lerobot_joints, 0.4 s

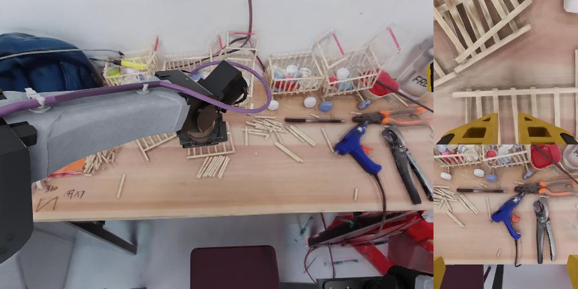R joints -13 77 97 -83 -6 -12, 276 -358 297, 46 0 -89, 0 -100 0, 93. L joints -45 120 88 -42 -13 -47, 348 14 36, 35 -3 -94, 7 -100 6, 11. Camera 53 5 544, 47 -4 -88, -4 -100 2
{"right_j1.pos": -13.2, "right_j2.pos": 77.0, "right_j3.pos": 96.7, "right_j4.pos": -82.5, "right_j5.pos": -6.1, "right_j6.pos": -11.6, "right_grip.pos": 100, "left_j1.pos": -44.8, "left_j2.pos": 120.2, "left_j3.pos": 88.0, "left_j4.pos": -41.8, "left_j5.pos": -12.9, "left_j6.pos": -47.5, "left_grip.pos": 11}

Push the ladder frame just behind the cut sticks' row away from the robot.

{"right_j1.pos": -13.2, "right_j2.pos": 77.0, "right_j3.pos": 96.7, "right_j4.pos": -82.5, "right_j5.pos": -6.1, "right_j6.pos": -11.6, "right_grip.pos": 100, "left_j1.pos": -45.2, "left_j2.pos": 121.2, "left_j3.pos": 89.2, "left_j4.pos": -41.2, "left_j5.pos": -14.5, "left_j6.pos": -48.2, "left_grip.pos": 11}
